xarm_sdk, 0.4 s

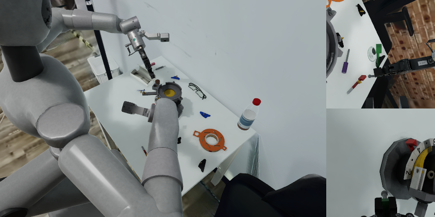R 330 -137 164, 28 52 -81, 67 50 55, 7. L 412 0 270, -17 -86 -48, -35 -40 85, 28. Camera 21 -565 878, 39 49 -78, 78 -63 0
right.set_servo_cartesian([330.3, -137.0, 163.9, 145.6, -12.2, 134.7])
right.set_gripper_position(79)
left.set_servo_cartesian([411.9, 0.3, 270.2, 119.5, -13.2, -18.6])
left.set_gripper_position(342)

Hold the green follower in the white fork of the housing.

right.set_servo_cartesian([340.8, -98.9, 189.7, 146.3, -5.4, 147.4])
right.set_gripper_position(0)
left.set_servo_cartesian([411.9, 1.0, 268.8, 119.6, -13.1, -18.4])
left.set_gripper_position(330)
